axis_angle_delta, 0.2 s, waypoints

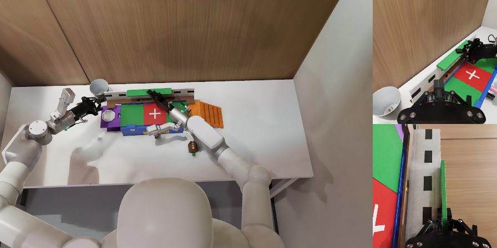R 660 96 157, 68 73 0, 0 0 100, 7. L 599 281 219, 66 -73 -21, -74 -67 0, 0. Camera 1 -25 1228, 43 -2 -90, -3 -100 1

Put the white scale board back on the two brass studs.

right position: 0.0 0.0 -0.4; rotation: -0.38 0.66 0.65 0.2; gripper: 0.0
left position: 0.0 0.0 0.0
